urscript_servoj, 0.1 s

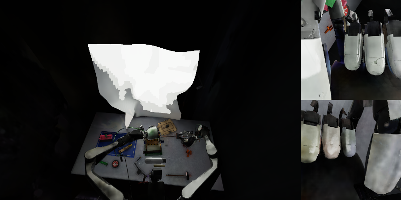R joints -40 -72 117 -129 74 -146, 476 -266 73, 74 51 -43, 50 -1 86, 18, tips 44 94 68, 46 49 74, 26 76 6, 41 75 -7, 54 72 -21. L joints 17 -71 68 -90 26 -148, 483 -14 151, 9 -15 -98, 5 -99 16, 11, tips 46 -89 65, 44 -51 67, 25 -71 7, 30 -78 -18, 50 -69 -22. Camera -42 23 1209, 64 -3 -77, -3 -100 1
servoj([-0.6940, -1.2503, 2.0490, -2.2570, 1.2932, -2.5402]) # right
rq_move(207) # right
set_thumb([0.044, 0.094, 0.068]) # right
set_index([0.046, 0.049, 0.074]) # right
set_middle([0.026, 0.076, 0.006]) # right
set_ring([0.041, 0.075, -0.007]) # right
set_little([0.054, 0.072, -0.021]) # right
servoj([0.2986, -1.2323, 1.1861, -1.5660, 0.4459, -2.5828]) # left
rq_move(225) # left
set_thumb([0.046, -0.089, 0.065]) # left
set_index([0.044, -0.051, 0.067]) # left
set_middle([0.025, -0.071, 0.007]) # left
set_ring([0.030, -0.078, -0.018]) # left
set_little([0.050, -0.069, -0.022]) # left

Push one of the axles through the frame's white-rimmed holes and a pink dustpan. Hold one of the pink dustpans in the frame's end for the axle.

rq_move(255) # right
servoj([0.2712, -1.2503, 1.1874, -1.3859, 0.4324, -2.7592]) # left
rq_move(255) # left
